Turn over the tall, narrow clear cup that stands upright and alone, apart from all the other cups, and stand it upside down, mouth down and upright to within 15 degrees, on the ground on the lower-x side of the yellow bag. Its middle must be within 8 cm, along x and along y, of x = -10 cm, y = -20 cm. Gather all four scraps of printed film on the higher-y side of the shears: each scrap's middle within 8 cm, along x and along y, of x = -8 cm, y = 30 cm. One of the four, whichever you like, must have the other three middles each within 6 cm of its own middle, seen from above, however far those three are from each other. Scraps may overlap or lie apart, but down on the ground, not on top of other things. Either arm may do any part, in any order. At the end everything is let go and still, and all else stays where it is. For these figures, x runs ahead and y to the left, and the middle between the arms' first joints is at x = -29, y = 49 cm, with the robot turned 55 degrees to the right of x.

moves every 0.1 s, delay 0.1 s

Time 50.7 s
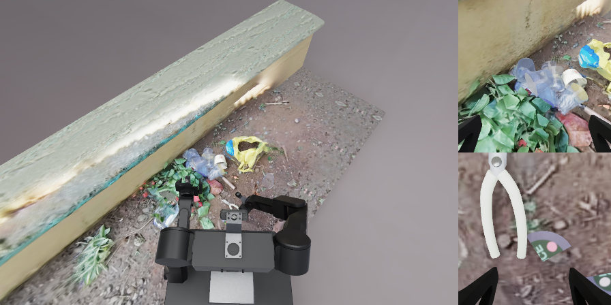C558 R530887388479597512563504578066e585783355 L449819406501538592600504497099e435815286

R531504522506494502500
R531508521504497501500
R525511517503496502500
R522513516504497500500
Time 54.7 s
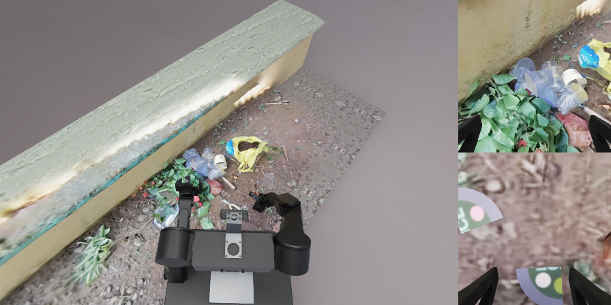C558 R550898397466592517548502588066e577785356 L449819406501538592600504497099e435815286

R498505495499501499480
R498505494499501499480
R496504493499500500489
R496504492
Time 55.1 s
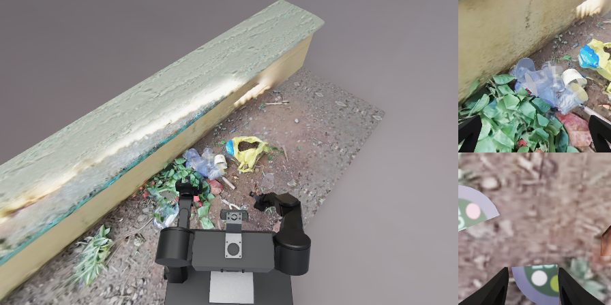C558 R551898397467593518549500587046e577785356 L449819406501538592600504497099e435815286

R496504494499500500488
R496503494499500500488
R496502497499500500493
R496501500500500500494
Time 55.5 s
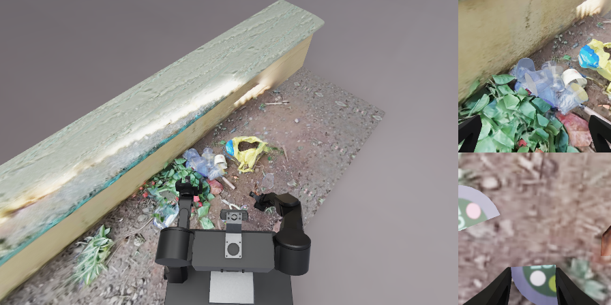C558 R550898397467593518549500587040e578785356 L449819406501538592600504497099e435815286

R496496507501500500494
R496491513502500501504
R496482515
R495474513
R496476513502500502500
R496483513503500503500
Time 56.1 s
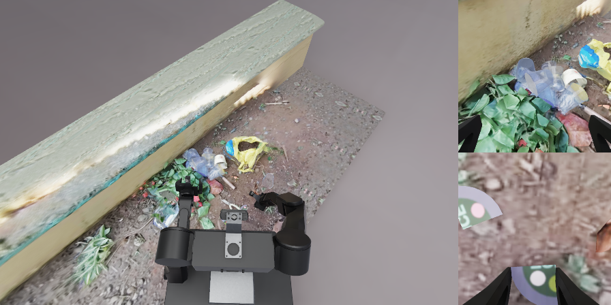C558 R552894398468593518548499587040e582783356 L449819406501538592600504497099e435815286

R492492509
R492493508
R494494509
R495494509
